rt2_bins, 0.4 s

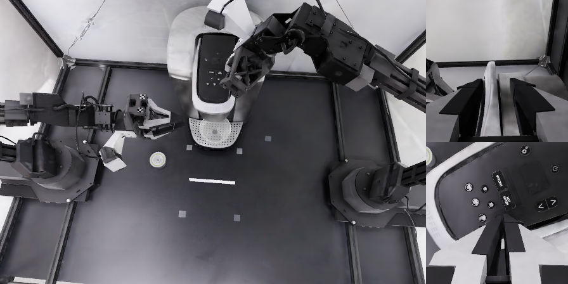R 174 -31 338, 19 49 -85, 93 -37 0, 0. L 78 78 289, 2 -100 -4, 2 4 -100, 23. Camera -160 -18 786, 36 3 -93, 7 -100 0

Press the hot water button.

0 129 128 128 127 128 128 255 129 128 128 128 129 128 155
